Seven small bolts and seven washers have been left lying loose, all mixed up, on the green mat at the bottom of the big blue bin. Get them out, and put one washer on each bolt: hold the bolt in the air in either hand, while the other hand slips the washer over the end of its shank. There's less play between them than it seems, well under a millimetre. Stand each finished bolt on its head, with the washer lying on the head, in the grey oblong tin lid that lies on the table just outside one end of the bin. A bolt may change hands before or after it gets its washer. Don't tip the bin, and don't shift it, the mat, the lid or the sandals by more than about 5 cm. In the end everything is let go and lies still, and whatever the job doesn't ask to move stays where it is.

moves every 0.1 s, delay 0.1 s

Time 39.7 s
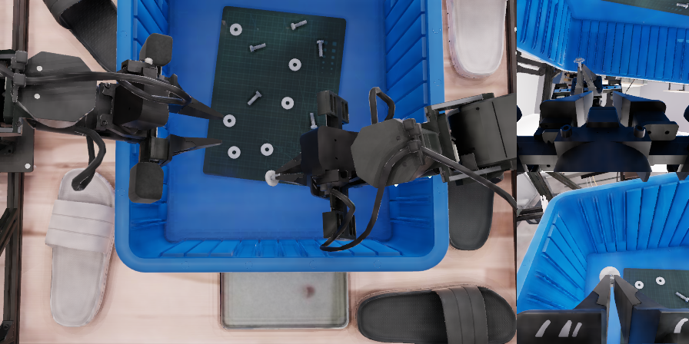C586 R500661259418557490500518598003 L484649271589544490515491598027

L501500500554524494500
L500501500553524494500
L500500500553524495500
L500501499554525495500
L500499500553524494500
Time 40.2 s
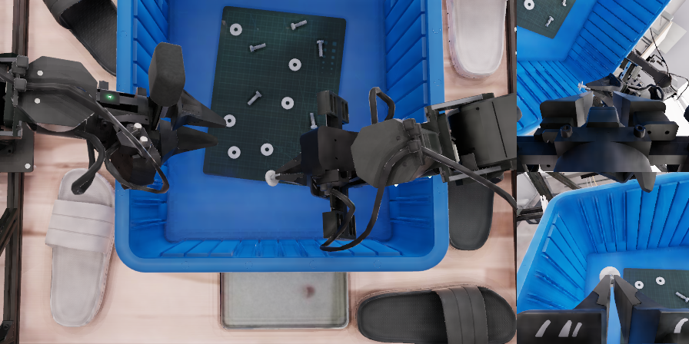C586 R500661259418557490500518598003 L484649271589544492544418538027

L500500500532515496500
L500500500511505499500
hold
hold
hold
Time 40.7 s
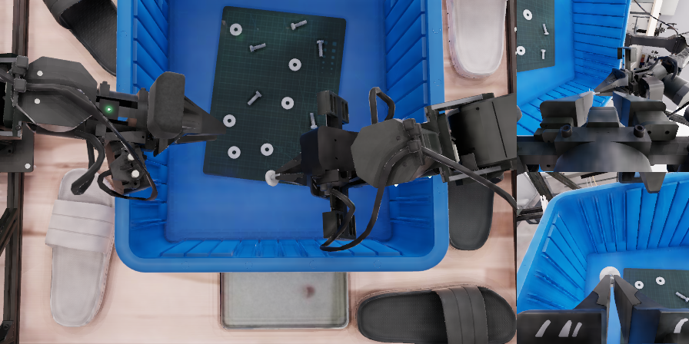C586 R500661259418557490500518598003 L484649271590544492544411508027

R498485485499498502498
R496469469499496503497
R494462458499495504498
R494466457499495504498
R494468456498495504498
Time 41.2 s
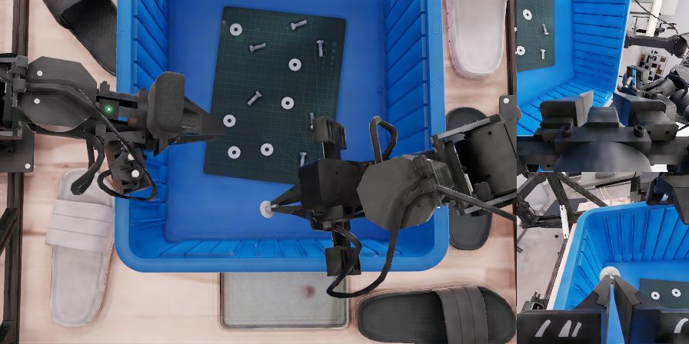C586 R498650247417554485494518598003 L484649271590543492544411508027

R494468455498495504498
R494469456498496504497
R494469455498496504497
R494470455497495503497
R494469455497495503497
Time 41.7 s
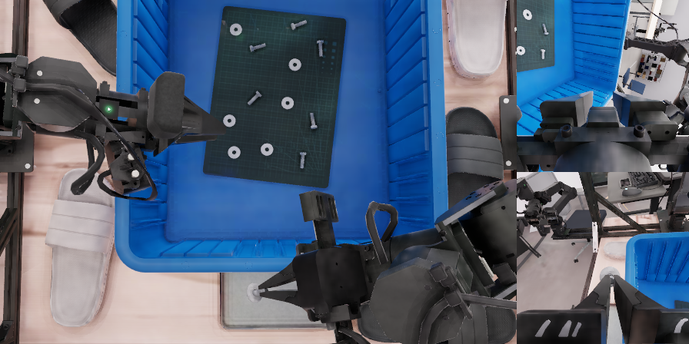C586 R494635224415547477485520597003 L484649271590544492544411508027

R495470455497495504497
R494470455497495504497
R494470454496495503497
R494470454496495503497
R497482473498498502497
